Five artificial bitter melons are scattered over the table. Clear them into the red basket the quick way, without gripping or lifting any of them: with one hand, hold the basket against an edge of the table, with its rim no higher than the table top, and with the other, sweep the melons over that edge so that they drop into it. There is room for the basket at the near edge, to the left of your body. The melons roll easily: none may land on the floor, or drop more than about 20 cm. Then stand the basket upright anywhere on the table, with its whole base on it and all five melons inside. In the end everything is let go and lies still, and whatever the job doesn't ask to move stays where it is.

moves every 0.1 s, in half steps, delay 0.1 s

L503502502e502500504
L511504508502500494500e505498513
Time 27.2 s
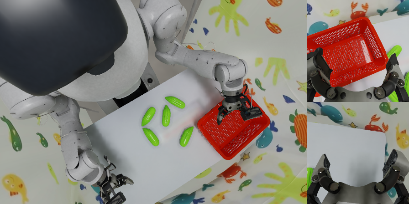C580 R467687177552558437423499436121e394682277 L594681257525558422405501470121e520677349

L525510517505500489500e512496528
L533516526508500486500e519492543
L540520533508502481500e522486555
L543524540510504475500e527482566
L545526544514506473500e531474574
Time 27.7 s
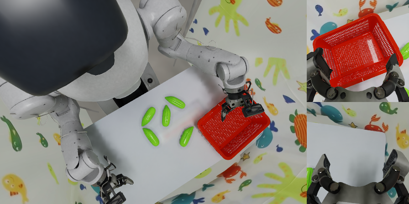C580 R467687177552558437423499436121e394682277 L604684264535557425406520472121e526673360

L542526544515510472500e536466577
L539522545516516470500e541456580
L531524546518522471500e544448580
L523526543520526472500e546440577
L514528539520530472500e546432569
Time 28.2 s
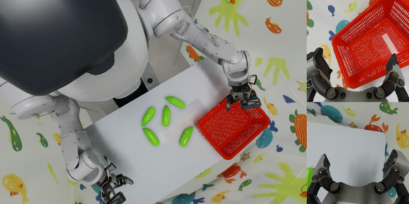C580 R467687177552558437423499436121e394682277 L612688274537556426412547492121e536661378

L502530536522536476500e548426563
L490534535523538482500e550422555
L481534533523540485500e548420543
L471538534522542489500e546420535
L466538535522542493500e544422524
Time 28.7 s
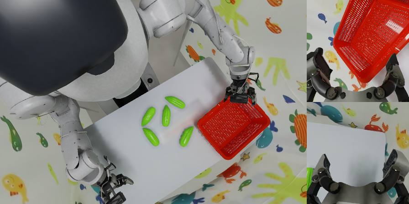C580 R467687177552558437423499436121e394682277 L609694280521563425423558527121e547645389

L462540537522540496500e543428516
L460538536521538498500e540434506
L461534534520534502500e534442500
L465530532519528504500e531450495
L473522528515522503500e523460495
